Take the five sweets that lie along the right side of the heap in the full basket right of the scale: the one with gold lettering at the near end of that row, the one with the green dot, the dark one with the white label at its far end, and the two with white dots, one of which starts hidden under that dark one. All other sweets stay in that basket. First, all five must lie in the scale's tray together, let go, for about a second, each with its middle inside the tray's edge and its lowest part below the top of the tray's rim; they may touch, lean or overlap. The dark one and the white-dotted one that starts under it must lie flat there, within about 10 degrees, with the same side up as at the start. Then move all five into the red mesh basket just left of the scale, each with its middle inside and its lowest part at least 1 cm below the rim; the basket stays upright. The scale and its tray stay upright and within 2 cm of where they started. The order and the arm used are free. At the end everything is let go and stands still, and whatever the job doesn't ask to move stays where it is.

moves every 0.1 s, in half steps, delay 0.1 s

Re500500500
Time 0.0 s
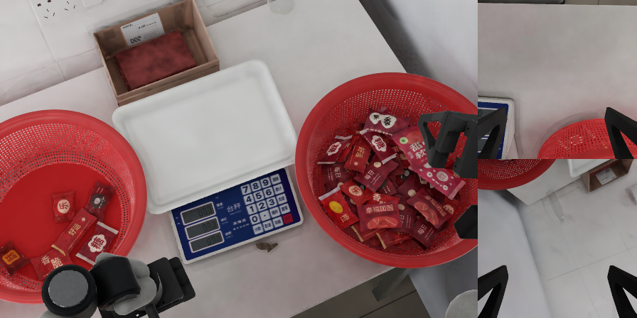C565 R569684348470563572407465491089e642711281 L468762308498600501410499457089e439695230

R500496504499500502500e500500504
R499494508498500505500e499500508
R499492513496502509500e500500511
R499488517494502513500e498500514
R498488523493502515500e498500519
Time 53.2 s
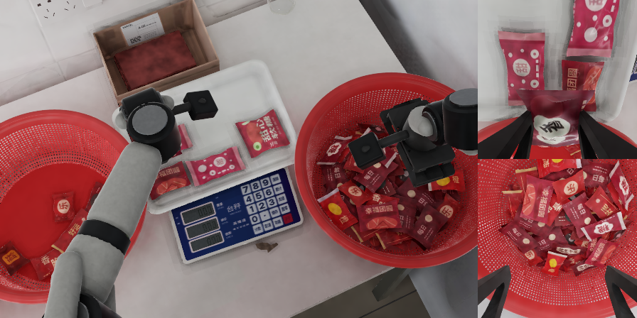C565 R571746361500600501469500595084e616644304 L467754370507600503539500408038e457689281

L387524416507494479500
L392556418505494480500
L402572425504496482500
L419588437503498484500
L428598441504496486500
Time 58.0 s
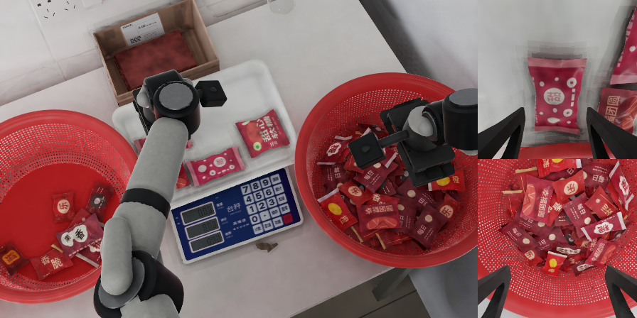C565 R571746361500600501469500595084e616644304 L470764382494600497538499407056e473691296

L501538498501500503500
L500540496
L497524497
L496510498
L496502500500498500477
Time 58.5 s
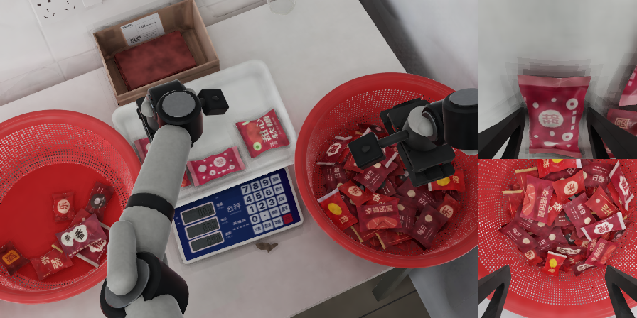C565 R571746361500600501469500595084e616644304 L471770381494600497538500407056e474694297

L496502500499500502477
L496502500499500502487
hold
hold
hold
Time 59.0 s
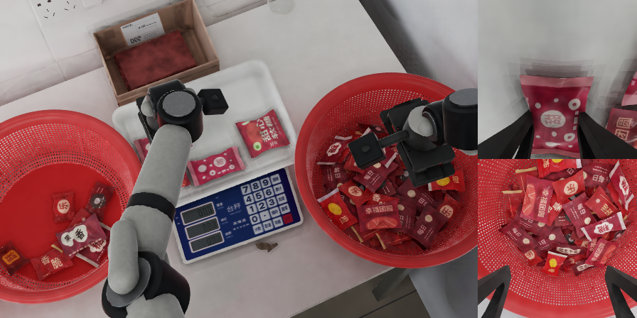C565 R571746361500600501469500595084e616644304 L471770382493600497538500407036e474694297

L499502497500500500507
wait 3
L508484501500500500505
L515464505
L495436496501500498500
L472412489504498495500
L415428464509494495500
L382454445510494493500
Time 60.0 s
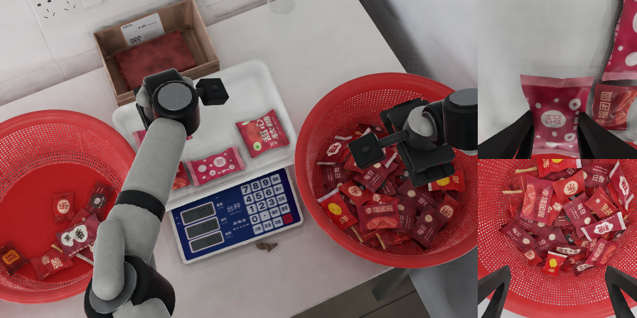C565 R571746361500600501469500595084e616644304 L471761381495600498537500407036e471690295

L365488435510492492500
L368502438511492490500
L391540444510496492500
L404568450508496493500
L426590455506498492500
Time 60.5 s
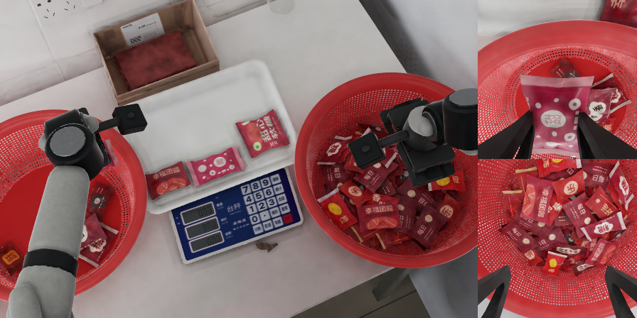C565 R571746361500600501469500595084e616644304 L440759366502600508541507409036e451689275

L429594457505498494500
L446584469504496495500
L464576482
L486556496
L507540510
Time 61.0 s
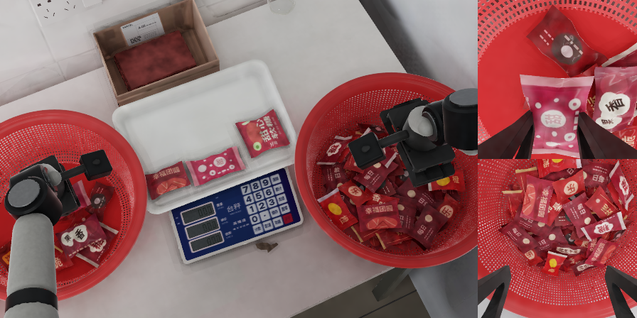C565 R571746361500600501469500595084e616644304 L426781357506599510544507410036e449698271

L508516512
L500500509
L495492506504500502518
L495492506504500502518
L497492507502500501513
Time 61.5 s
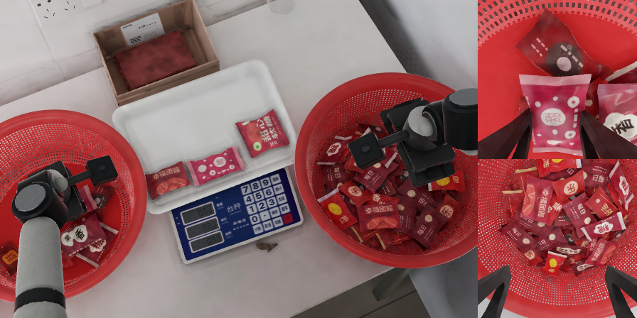C565 R571746361500600501469500595084e616644304 L428786358507599511543507410046e451701272

L499492508
L498494505
L498494504
L499496502
hold
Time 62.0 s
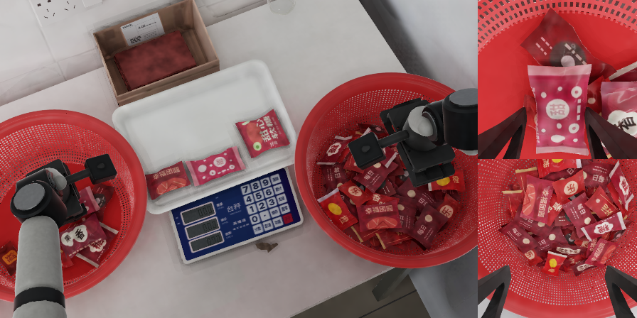C565 R571746361500600501469500595084e616644304 L427785359507599511543507410053e451701272

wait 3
L502476501
L504454502
L534424511499502502523
L560408518497502503524
L586406523497504503514
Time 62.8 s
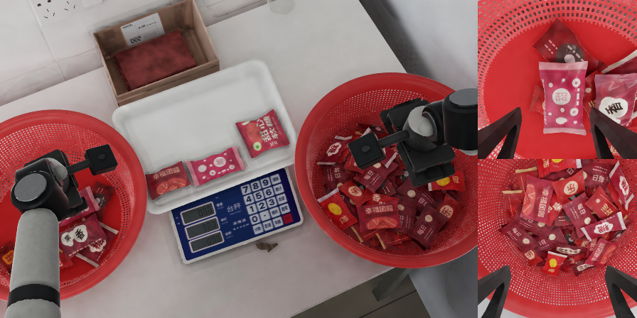C565 R571746361500600501469500595084e616644304 L430775360504599511543508410068e449696271

L597406528497504503500
L608424529495504502500
L613440531494502504500
L633466536492506503500
L639482537492508503500
